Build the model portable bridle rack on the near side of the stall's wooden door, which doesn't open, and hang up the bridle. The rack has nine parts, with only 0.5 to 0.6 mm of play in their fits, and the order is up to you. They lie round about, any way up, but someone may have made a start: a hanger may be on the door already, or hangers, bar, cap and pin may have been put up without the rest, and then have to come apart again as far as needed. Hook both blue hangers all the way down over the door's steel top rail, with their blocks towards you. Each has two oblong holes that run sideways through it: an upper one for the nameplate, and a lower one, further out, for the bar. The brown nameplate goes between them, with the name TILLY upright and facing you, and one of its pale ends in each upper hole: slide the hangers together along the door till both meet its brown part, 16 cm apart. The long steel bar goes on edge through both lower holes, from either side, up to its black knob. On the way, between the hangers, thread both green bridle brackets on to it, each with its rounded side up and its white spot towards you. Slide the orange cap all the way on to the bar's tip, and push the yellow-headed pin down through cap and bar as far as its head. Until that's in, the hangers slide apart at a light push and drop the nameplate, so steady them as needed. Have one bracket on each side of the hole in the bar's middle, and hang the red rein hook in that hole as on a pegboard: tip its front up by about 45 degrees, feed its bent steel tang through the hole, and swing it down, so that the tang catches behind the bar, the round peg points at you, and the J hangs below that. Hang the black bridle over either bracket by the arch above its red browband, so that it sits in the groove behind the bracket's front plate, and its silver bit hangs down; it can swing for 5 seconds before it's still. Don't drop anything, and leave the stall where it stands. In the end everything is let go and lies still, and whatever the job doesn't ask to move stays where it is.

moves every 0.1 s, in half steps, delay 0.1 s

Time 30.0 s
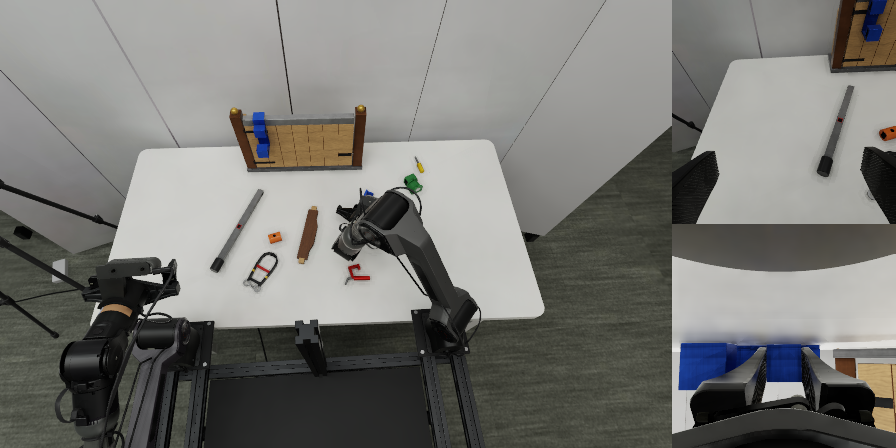C562 R527727388534551579408501539028 L405667319491550586600502510100

R500412516516498516490 L593494617494544485500
R494406526526496529490 L601492620495542487500
R483408535532490549490 L604494616500538491500
R472406541538486564490 L609490613503536494500
R466402542537484571490 L614486610509532492500
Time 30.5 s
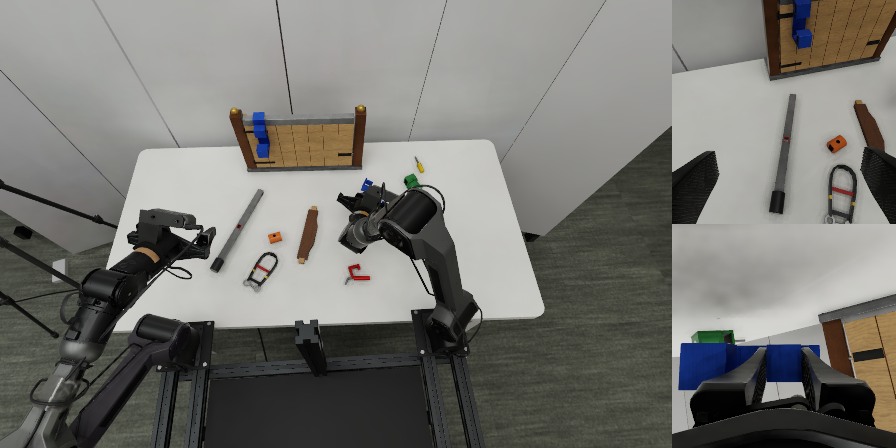C562 R526715391521550584409479536028 L424668342520556580598494480100

R462398542537482574490 L616486609512528493500
R461394540534482573490 L617488607515524494500
R461392538532480574490 L619490606515524494500
R462388535528478574490 L619492603518524492500
R463382532526478575490 L620494600520524491500
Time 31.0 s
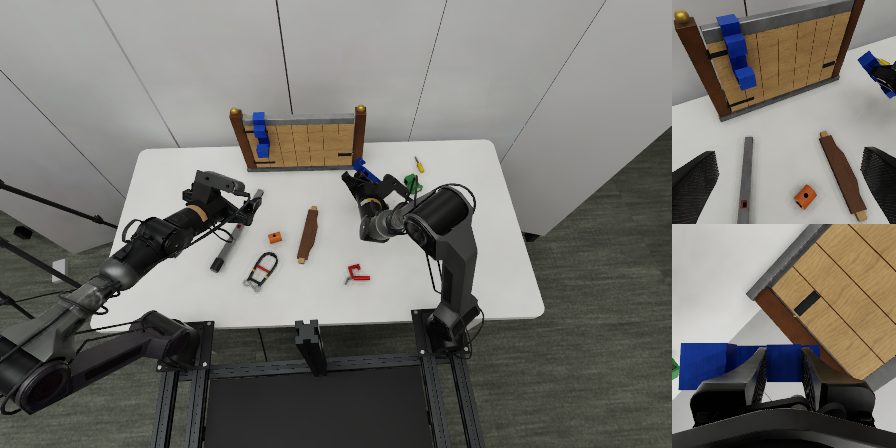C562 R520703399489538592430432520028 L448669364536553577592492462100

R465378531521476575490 L622492599524522489500
R466374528520474573490 L622492599524522489500
R468370529518472573490 L622494595524524486500
R466366530517472571490 L623496589526526485500
R470374537516474565490 L607496573523522485500
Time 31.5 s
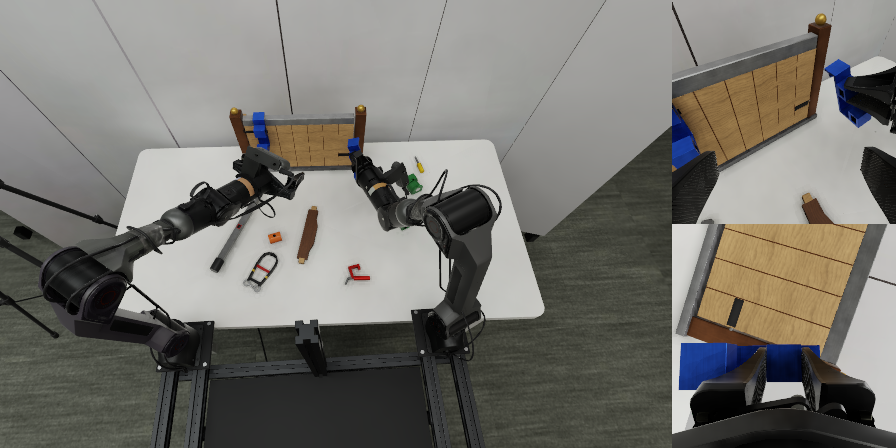C562 R514691404461523589469406511028 L472672385550541577585494448100

R474384540515476556490 L588494559522518486500
R481406540517484539490 L554490532515510489500
R487428539516490525490 L530488513510506494500
R491442525516494516490 L515486503505504497500
R494444515518498511490 L510486501
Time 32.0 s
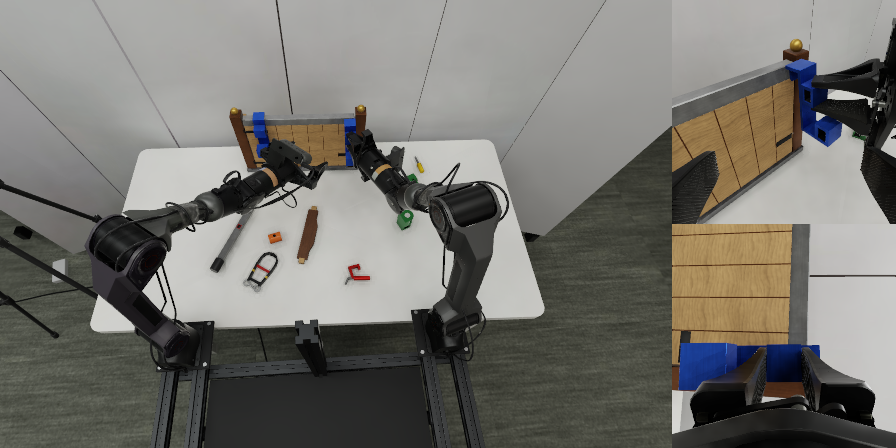C562 R511683412447513584494401511028 L484673394558530575580494440100

R495442507518498508490 L509488500
R494440506518500508490 L509490500
R494440506519500510490 L507492501
R496442505518500508490 L506494499
R496446505517500506490 L503496498
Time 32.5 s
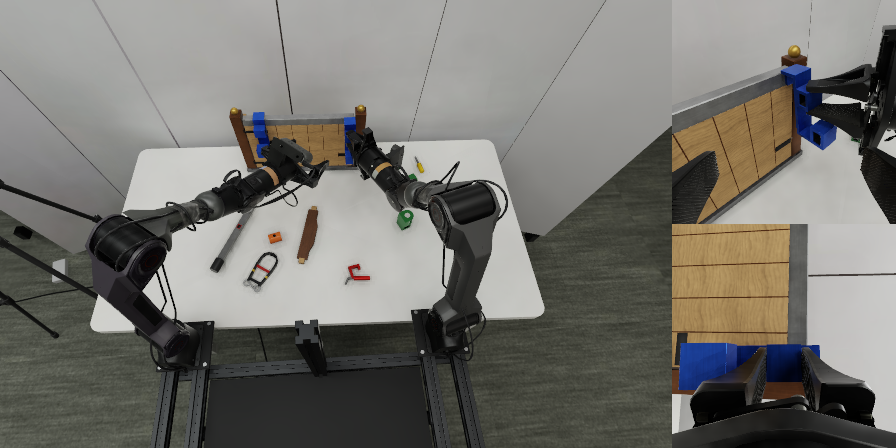C562 R510682413447511584495401510028 L485672394559529575580494440100

R498460501513500507490
R500474500507500505490
R500488500
hold
hold
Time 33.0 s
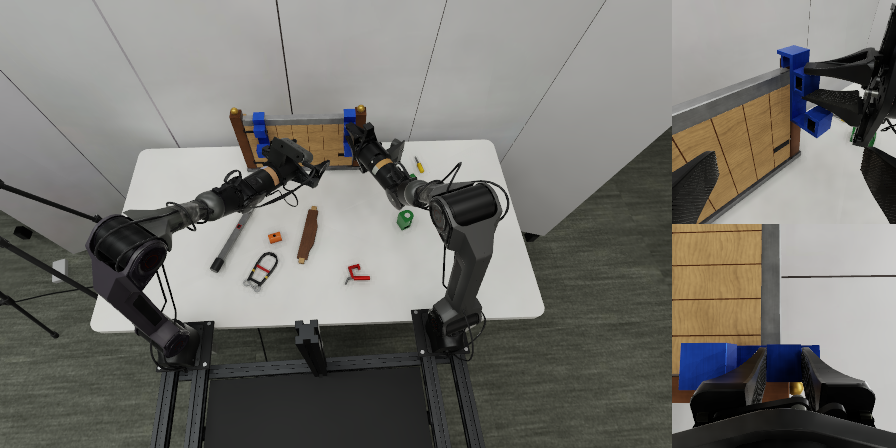C562 R510676414446504584498400504028 L485671394559529575579494440100

hold
R503498510
R505498520500502500490
R502502524498502501490
R504514528495504498490
R503524526491502496490
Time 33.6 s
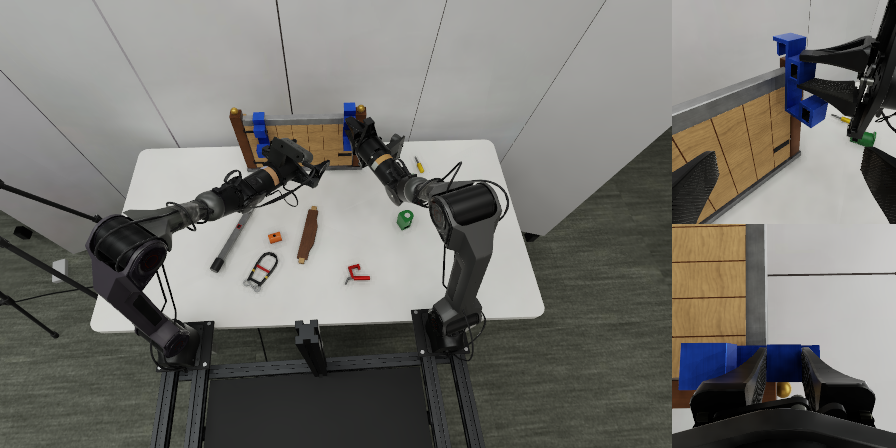C562 R509673416447501585500400501028 L485671394559529575579494440100

R503528521489502497490
R505528520489502497490
R502526520492502498490
R501526518494500497490
R502524515494500497490
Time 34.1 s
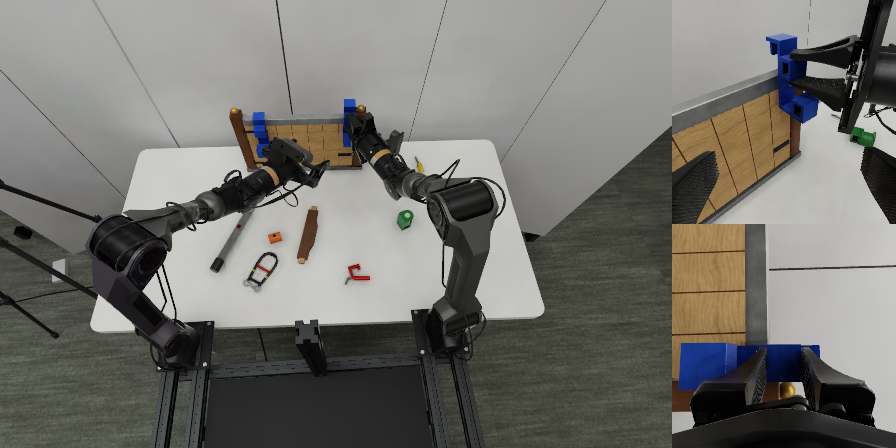C562 R509674420448502585500400503028 L485671394559529575579494440100

R504524511494500497490
R502522508494500497490
R504522507494500497490
R504522507494500497490
R504522507494500497490
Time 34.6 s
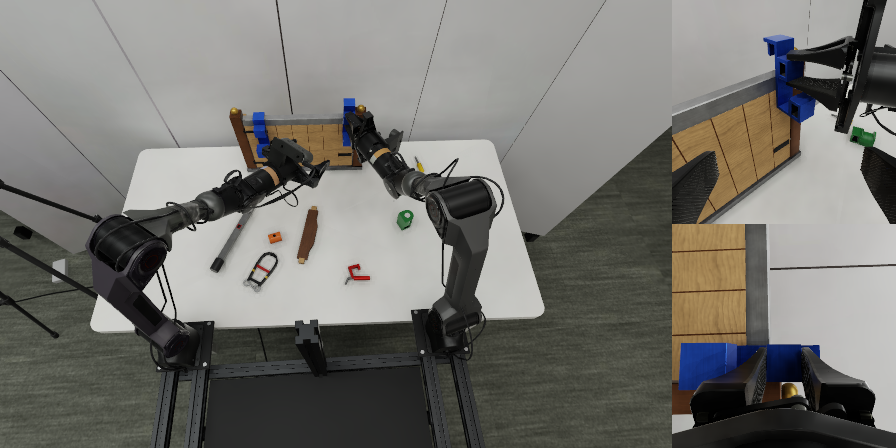C562 R509674421448503585501400503028 L485671394559529575579494440100

R504522507494502497490
R506520506495502496490
R506518506495502496490
R506516506
R505516504
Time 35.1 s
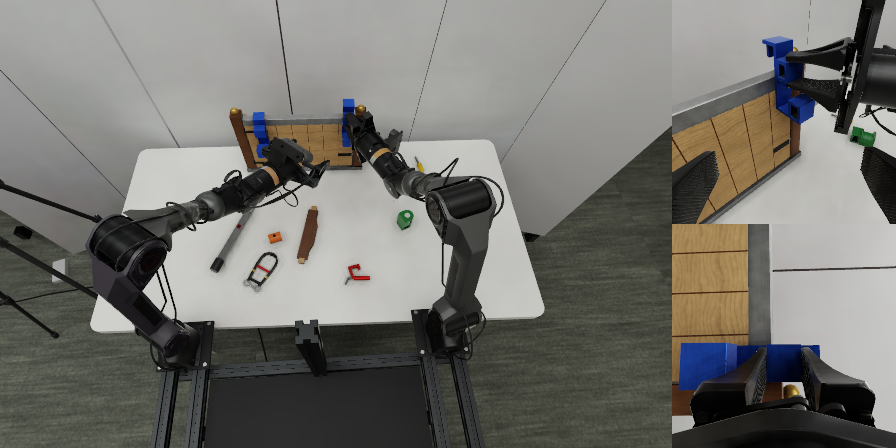C562 R509675421447503585500400504028 L485671394559529575579494440100

R506516506
R506514506
R505508504497502499490
R504504503500502500490
R503498501
R500496500503500501490
R502500499
R503504501500502500490
R503508501
R503512501
R503516501497502499490
R503518501
R504522500
R504522500
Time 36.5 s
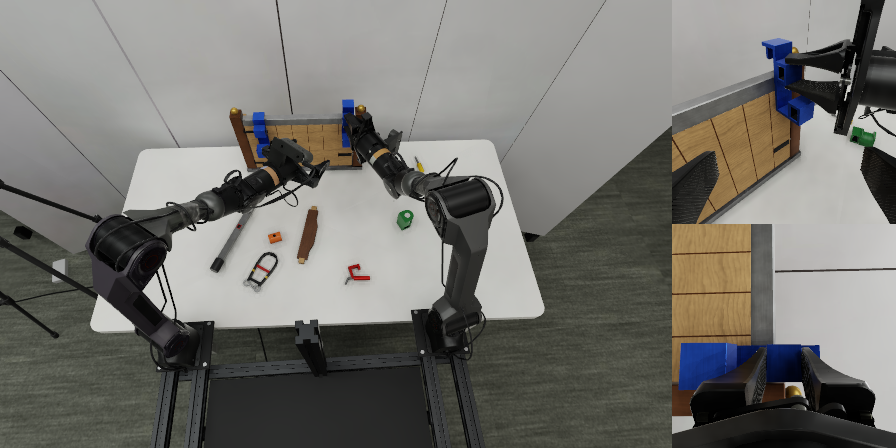C562 R509675421447503584499400504028 L485671394559529575579494440100

R504526500
R506530499
R507532501499502498490
R507532501502504499490
R509528500
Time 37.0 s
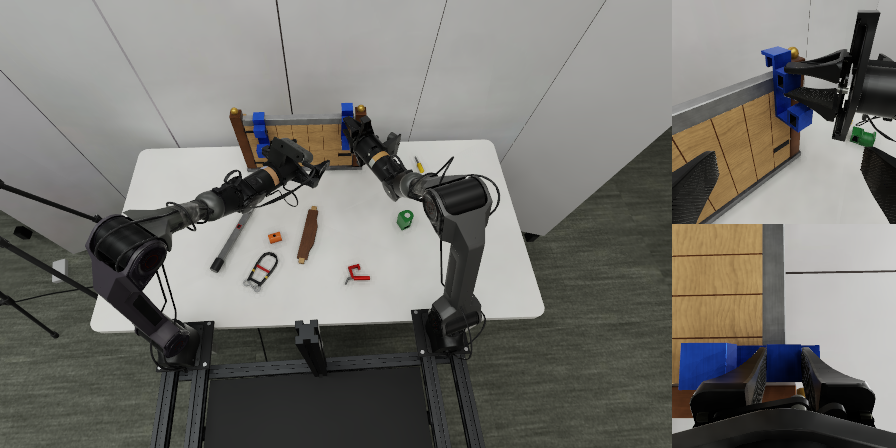C562 R508678421446503584499400503028 L485671394559529575579494440100

R509528500
R509528500
R509528500500504500490
R509524500
R508524498
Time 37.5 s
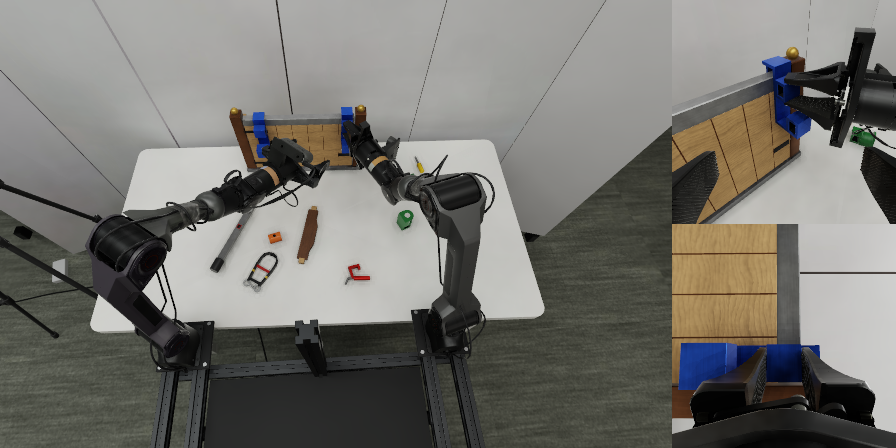C562 R508682421446502584498400501028 L485671394559529575579494440100

R508524498501502502490
R508518498
R508512498
R508508498
R508508498
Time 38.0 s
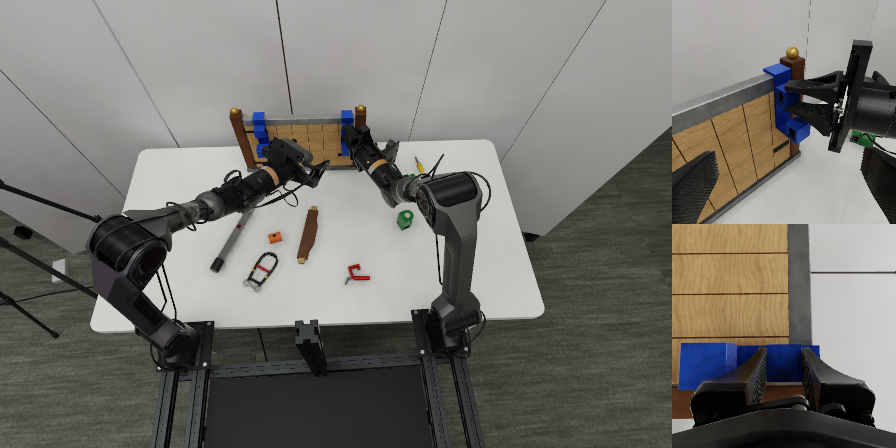C562 R508684421446501584499400501028 L485671394559529575579494440100

R508508498
R508508498
R506508499
R506508499
R506508499
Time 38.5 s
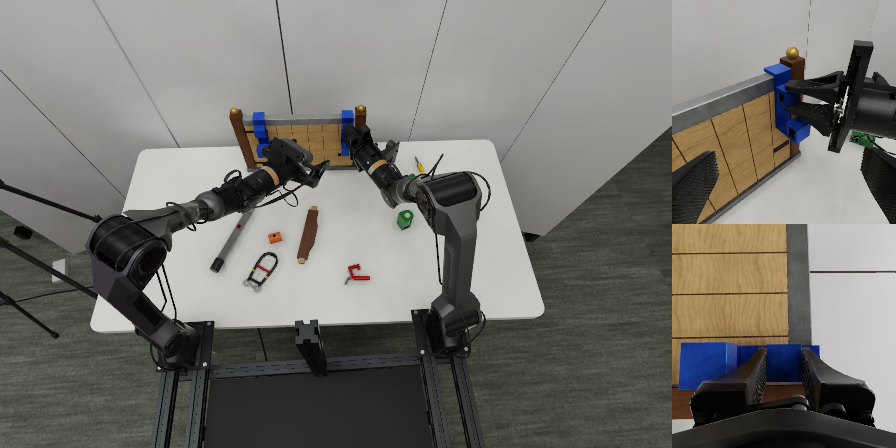C562 R508684421447500585500400500028 L485671394559529575579494440100

R506508499
R506506499499502498514 L471502493503500501500
R506506499499502498513 L444502486
R511502487499500498510 L404508471504500500500
R503502473497496499500 L375512460
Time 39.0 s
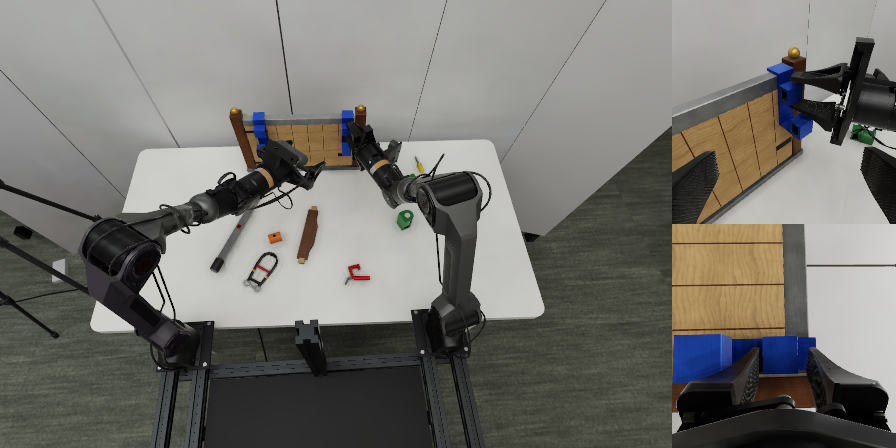C562 R511684421449499586500400498040 L481671392560528575579495439100

R508506449498494497500 L362514449503500498500
R516508434499494494500 L360514443
R503528420499490478500 L364514436501498497500
R488544413499486462500 L364514434499496498500
R466564411502480442500 L366514428497492499500
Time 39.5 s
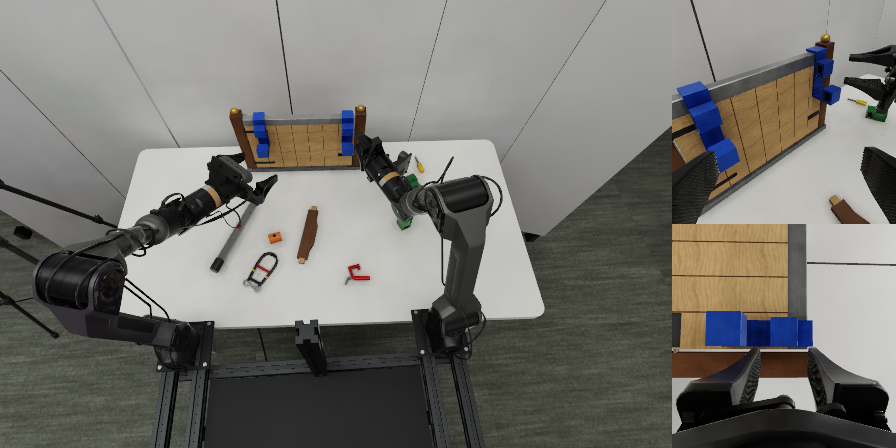C562 R516685411449501586495400498040 L451672382558525577580497440100

R450578411504474429500 L368516425496488497500
R438590418506468421500 L372516423495484498500
R434600422506466416500 L374516422493480499500
R431598431509462417500 L379514419489476501500
R432598435510460419505 L385514418487472501500
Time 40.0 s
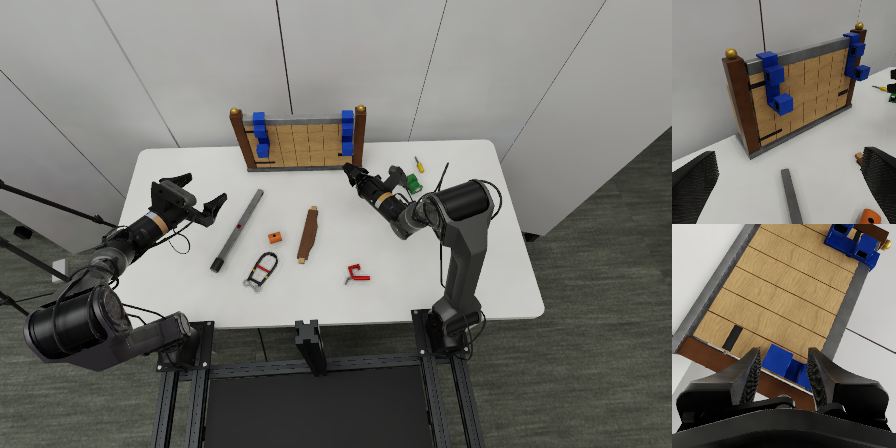C562 R509697397442521579451414486040 L422672367548526584587498451100

R433598441511458421507 L410514429486474499500
R434600443511458421500 L430514441486478499500
R431592447512456422500 L463512463491488496500
R432584449513454424500 L485510481495494496500
R431574447514452426500 L499506494
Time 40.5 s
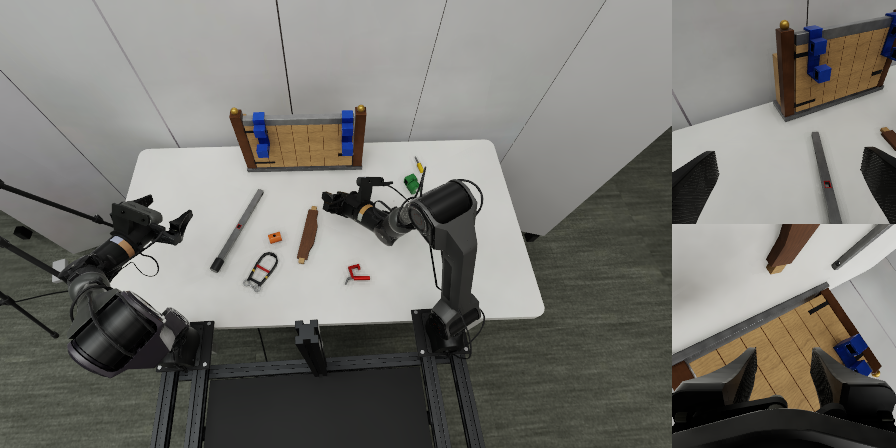C562 R496710387439543566422452459046 L405673356534532588594497465100

R430566445514450426500 L501506497
R428552442513448429506 L501506497
R429542439511446430506 L499506498
R435534433509442431505 L499504498
R439528428508440432500
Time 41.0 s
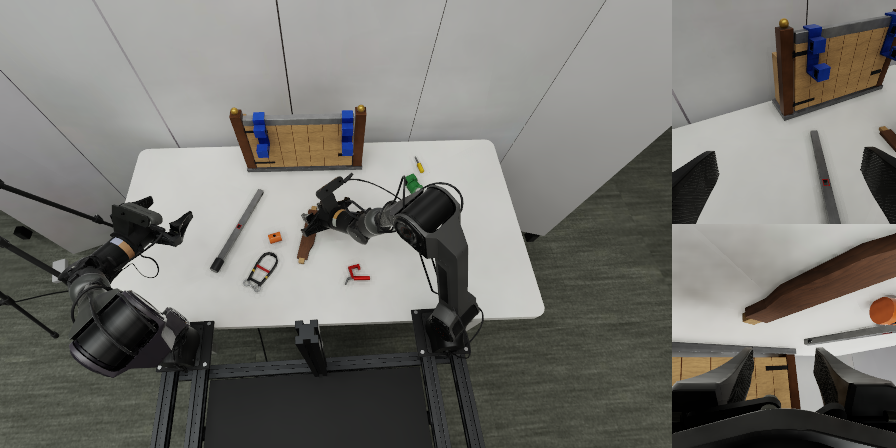C562 R480718378443563553430497429052 L405674355534533588594497465100

R448524428507438434500
R454522430508438436500
R461518435510434440500
R466518439512430440500
R473518444514428444500
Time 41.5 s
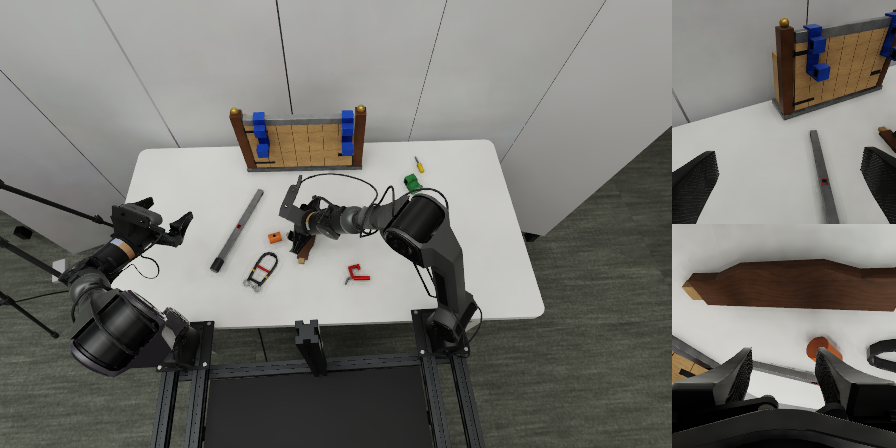C562 R467719367453580537471526408054 L405674355534532588594496466100

R478514448514430447500
R490510457515428448500
R497508463517426449500
R512506468517426449500
R522506469516426447500
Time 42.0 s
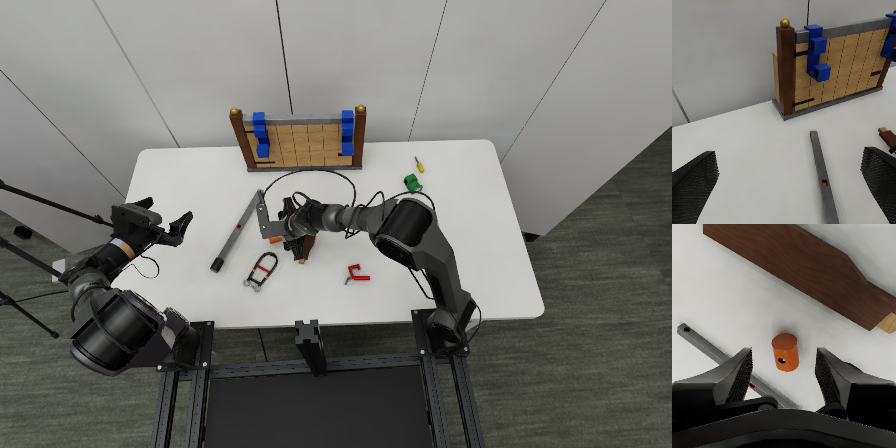C562 R461719360463589528527539412054 L405674355534532588594496466100

R535508469515426446500
R543510467514426447500
R546510463513428445500
R546508458513430445500
R541504459510438448500
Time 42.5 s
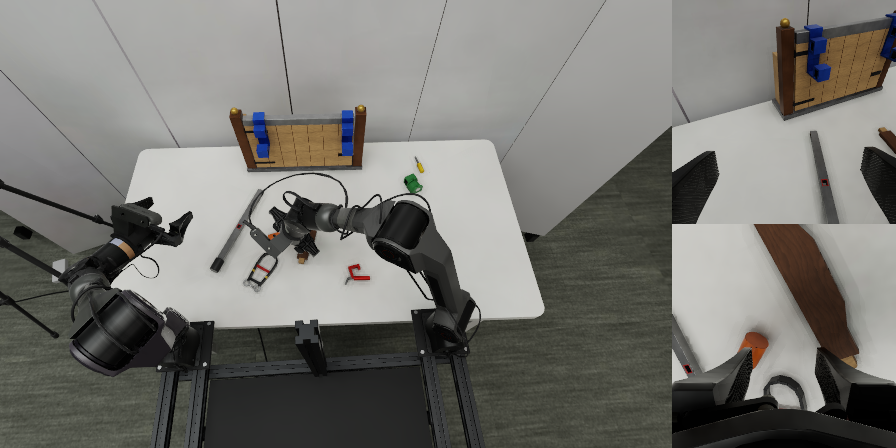C562 R466720354478595523576532443054 L405674355534532588594496466100

R539504460509444451500
R537502463510452456500
R536502466509458458500
R533502473507466464500
R531502478507474468500
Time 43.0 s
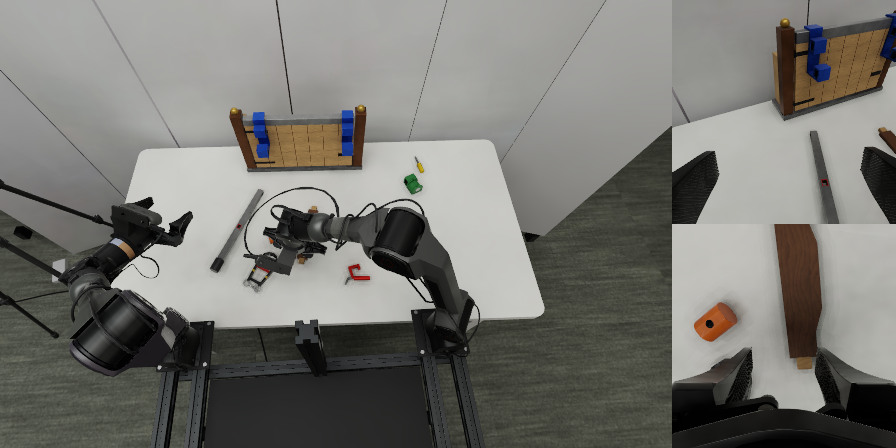C562 R471721347492597524596514477054 L405674355534532588594496466100

R524502486505484476500
R520502491504492482500
R519502494501498486500
R518502495502500487500
R517502493502500487500
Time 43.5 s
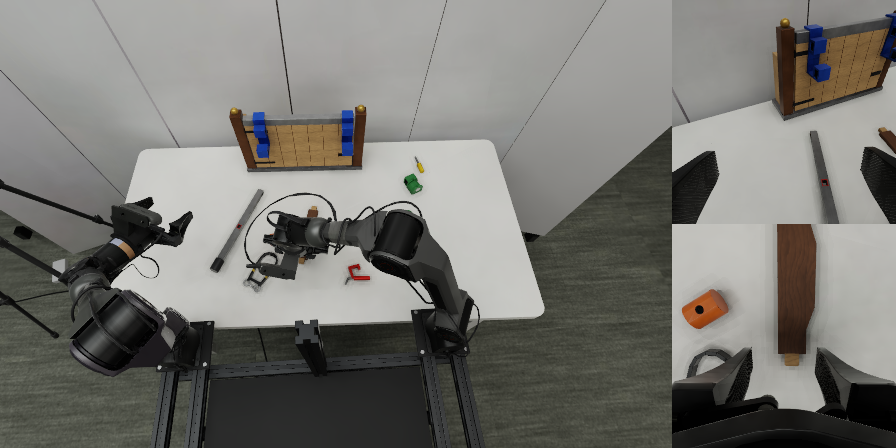C562 R472721345496597526599508486054 L405674355534532588594496466100

R515502494502500487500
R513502495501500490500
R508502498502502495500
hold
hold
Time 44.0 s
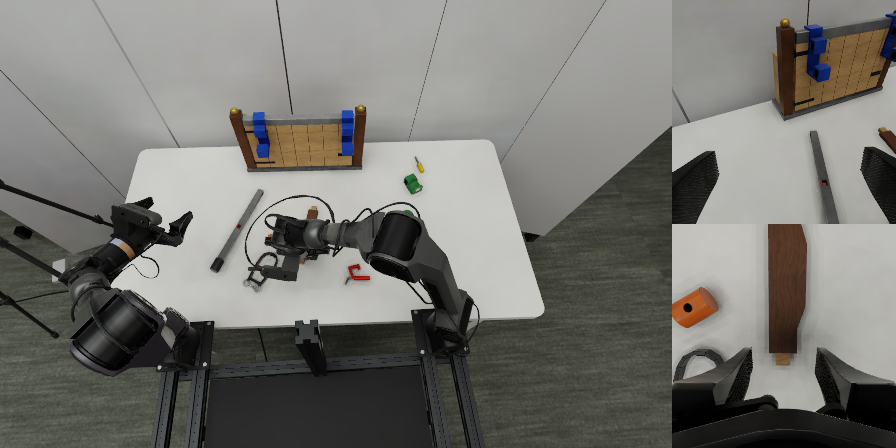C562 R474722344501596526599503487054 L405674355534532588594495466100

hold
hold
R500512504
R501526511
R502542515
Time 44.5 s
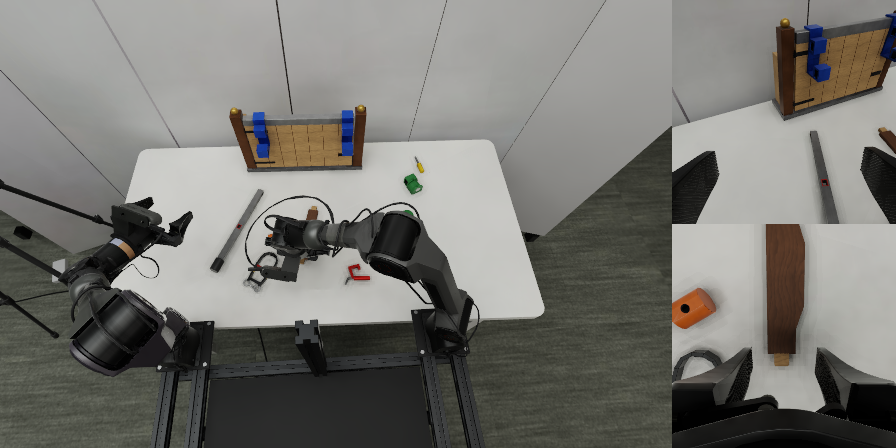C562 R475722344502596527599502486054 L405674355534532588594495466100

R502554515
R502550515
R502540512
R500522509
R499510507
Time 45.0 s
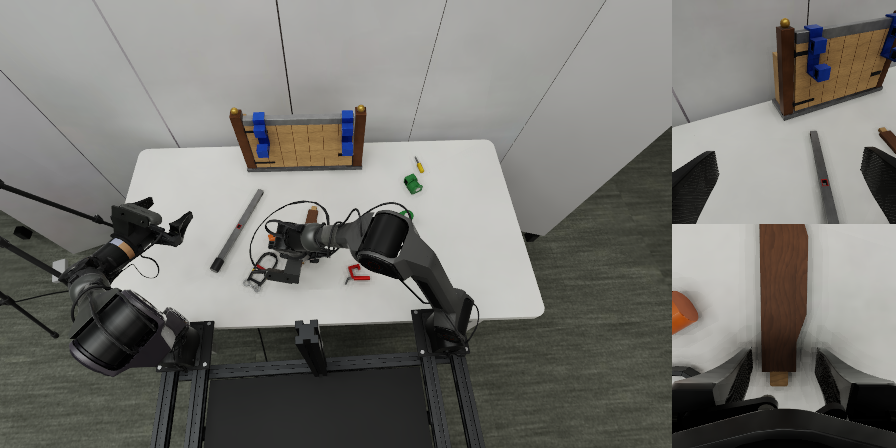C562 R475731346503596527599501486054 L405674355534532588594495466100

R500506504499500503488
R500504504499500503488
R500504504499500503494
R500504504
R501504502
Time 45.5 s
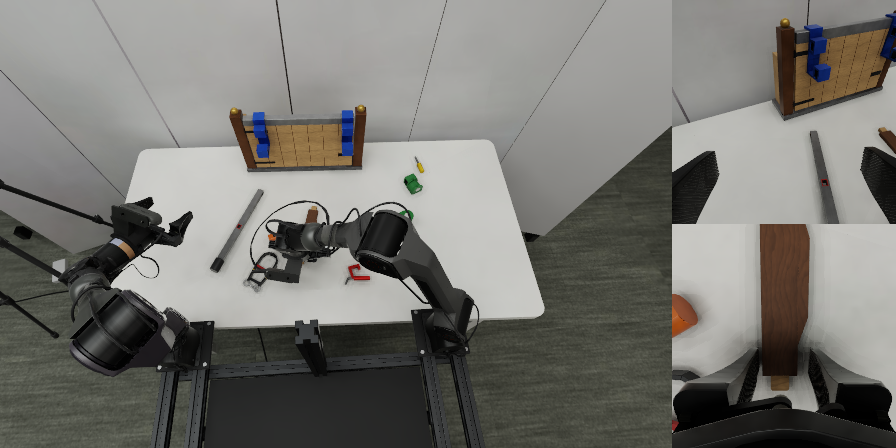C562 R475731347502596527599501486042 L405674355534532588594495466100

hold
R500502500500500500460
R500500500500500500460
R500500500500500500471
R500500500500500500472
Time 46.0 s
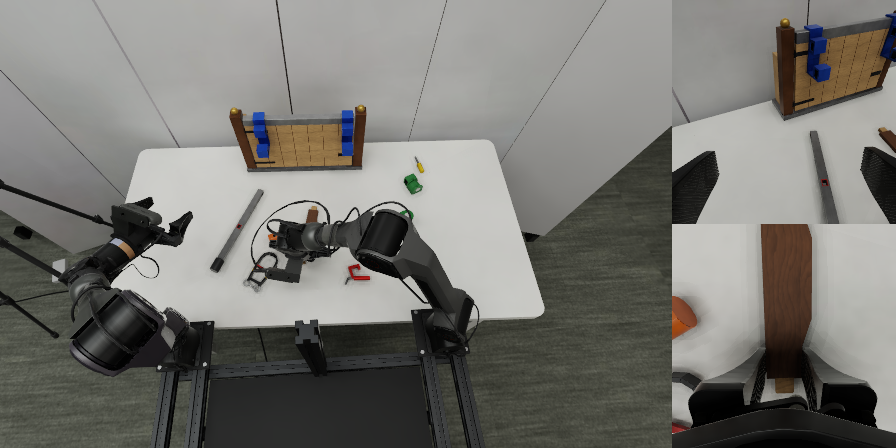C562 R475732347502596527599502486029 L405674355534532588594495466100

R500500500500500500472
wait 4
R500486500 L510506513501494493500
R498472501 L519510526500486484500
R496460514499506507490 L530520538495476475500
R491448525502514515490 L533528543490468466500
R490448552504528532490 L532528537486464462493
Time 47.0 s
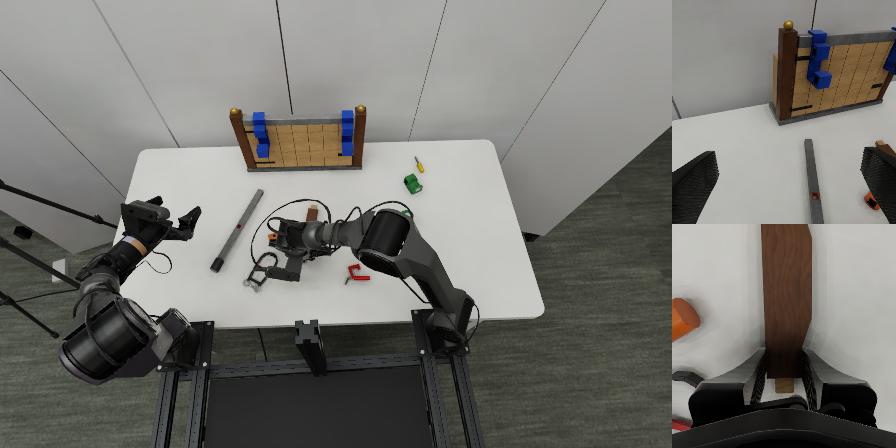C562 R475730348501596526599503485029 L409676359531530590595485473100

R489454570504538544490 L529526532483464461493
R484456573507544558490 L530522525479466462492
R481452568511546565490 L532518521477468463495
R474440544512542571490 L534518515471470461493
R469430531511538574490 L536512512470472462495
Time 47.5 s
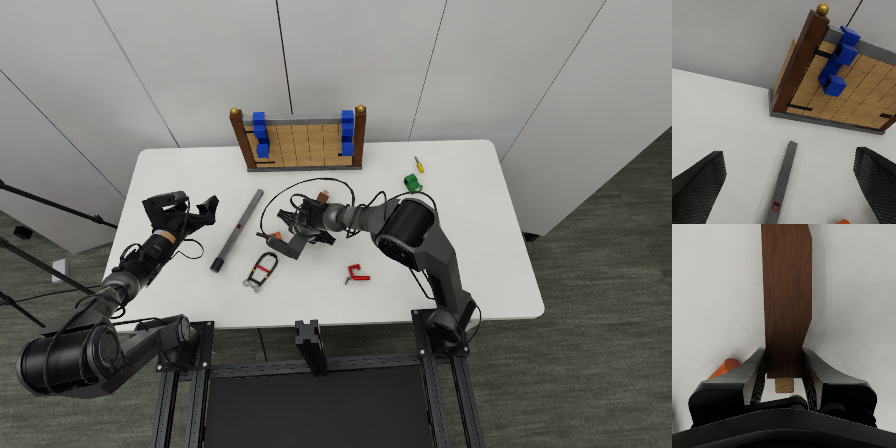C562 R474722361479592532586533461029 L416683365519537591590456499088

R467418514507532578490 L542506509464474460493
R467410502502526581490 L547504506460474458495
R468402493493520582490 L553504500456476454494
R469396485487514583490 L557506496452478451500
R472390479477506582490 L550508491454480455500
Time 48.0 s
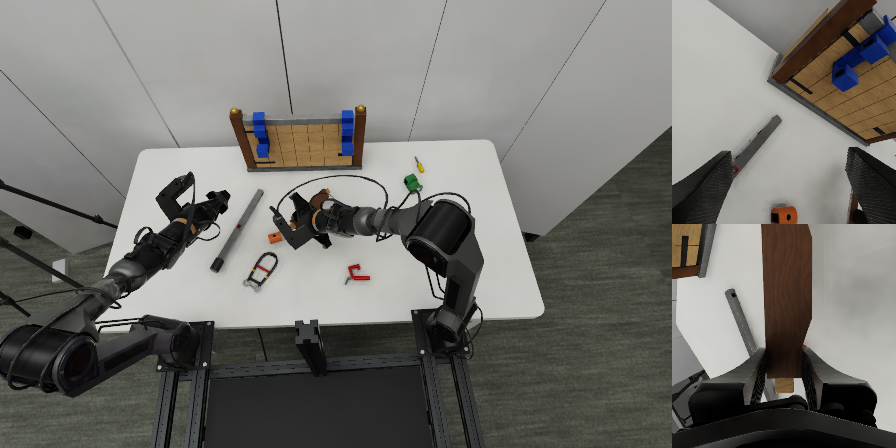C562 R471710363448574542552566446029 L423687366515554583573438527079

R478418480481500556490 L545502491463492463500
R482418476476496555490 L554500490462496457500
R487410473468494557490 L568496490457498448500
R489392467459492566490 L574494489452496442500
R490382462454486565490 L576492485450498436500
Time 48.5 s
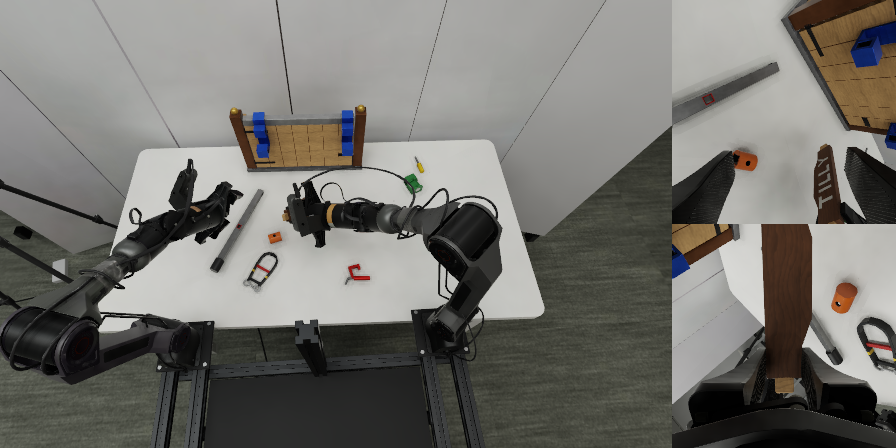C562 R469691360420550533516571431029 L434690364530572563542431559077

R493378458450482562490 L576490485452500435500
R497394463455482550490 L576488485455504431500
R500410468462482539490 L577484487457508428500
R498436480480486525490 L574480489461508426500
R496456489493492516490 L571474488463508426500
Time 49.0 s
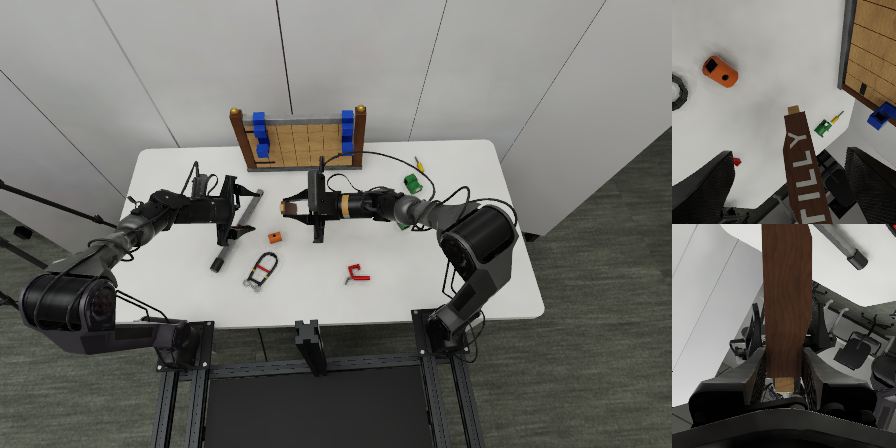C562 R470674355404527513501548412029 L449693361562568539508445583077

R497470495499496510490 L558472493474508437500
R496476497501498506490 L545472495480506447500
R497476499503498505490 L528478496491506468500
R497478499 L516482496499506482500
R497480499 L509488492502506492500
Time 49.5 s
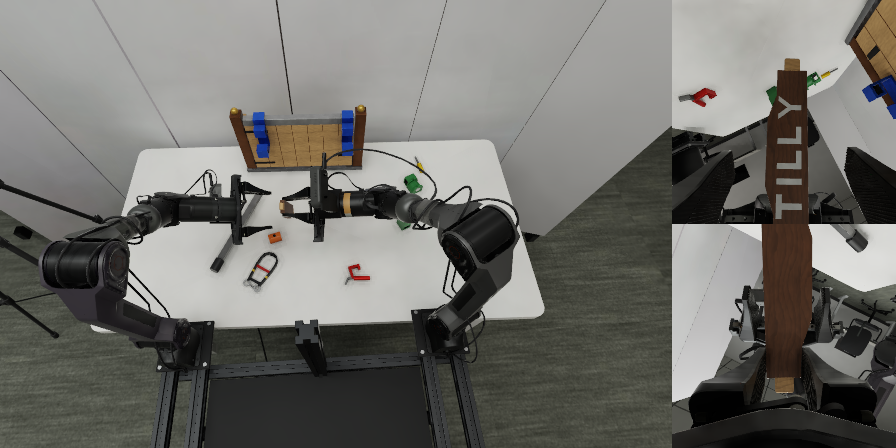C562 R470671354403523510501546411029 L458691360583548528491462592077

R497486499 L507490492503506496500
R499494498 L507490492503506496500
R499498498 L507490492503506496500
L505492493503506496500
L504496495
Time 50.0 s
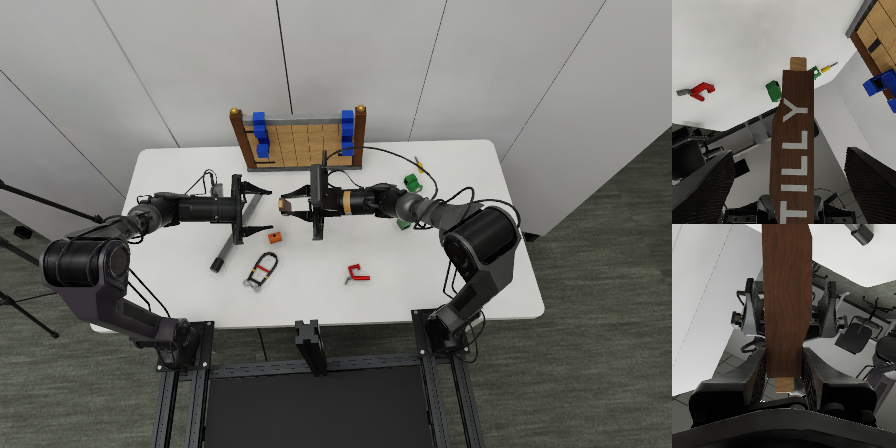C562 R469669354403522510501547411029 L459691360585546527491462592077

hold
hold
hold
L507502505501500502500
L516504507504500503500
L524508514506500503500
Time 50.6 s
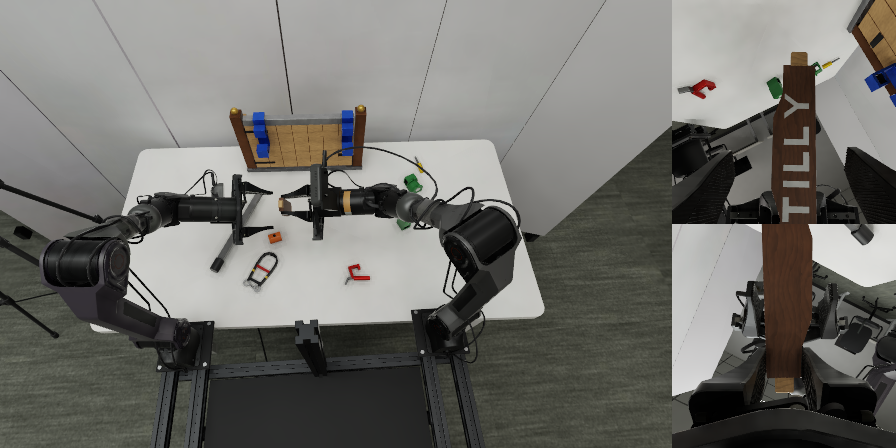C562 R469669354403522510501547412029 L460690360585545526492461592077

L534512520509498504500
L537516521506498503500
L538516522506498503500
L530512520
L523508517
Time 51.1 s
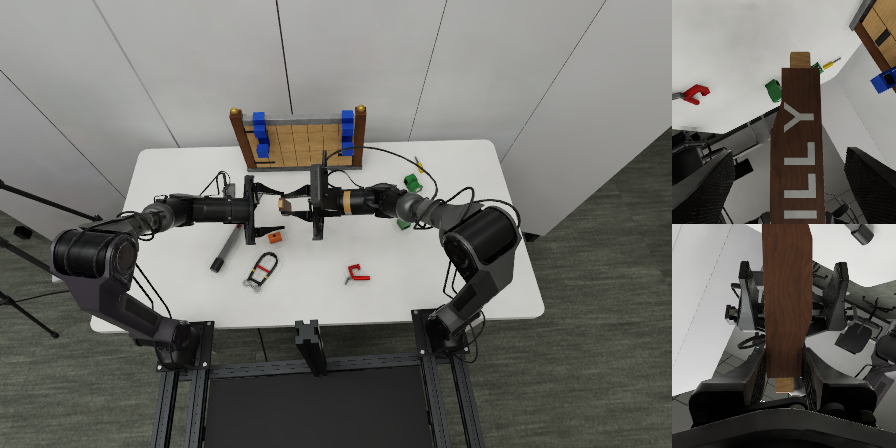C562 R469669354403522510501547412029 L466693361585545527493459591077

L514502513
L508500509
L505498509504498503473
L502498508504500503473
L502498508503500501487
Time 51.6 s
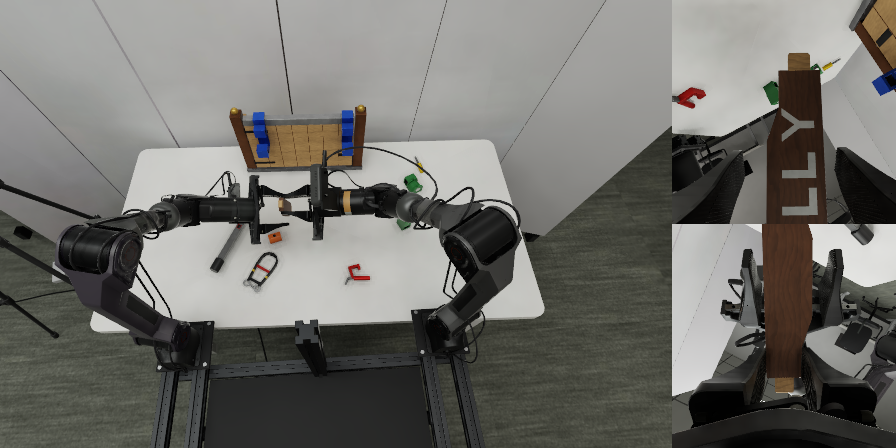C562 R469669354403522510501547412029 L468694363585545528492459591057

L502498508
L503498505
hold
L501500502501500502460
L501500502501500502460
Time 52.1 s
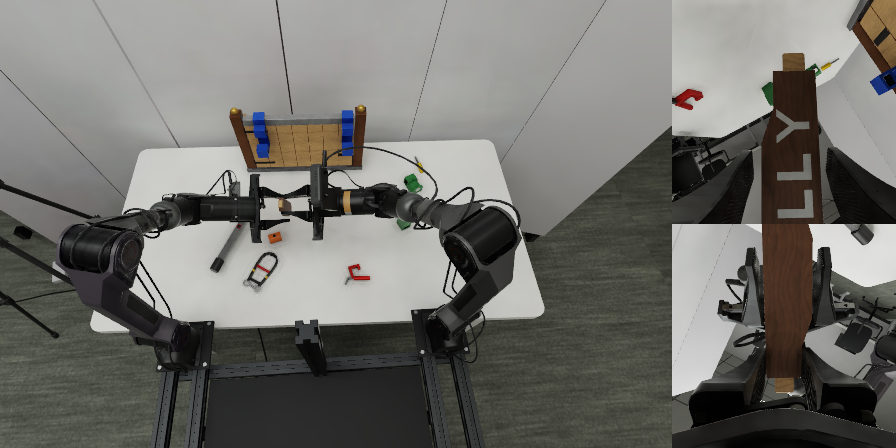C562 R469669354403522510501547412029 L468694363584545528493458590044

L500500500500500500464
L500500500500500500464
L500500500500500500464
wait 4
R501500502500500500515
R501500502500500500515
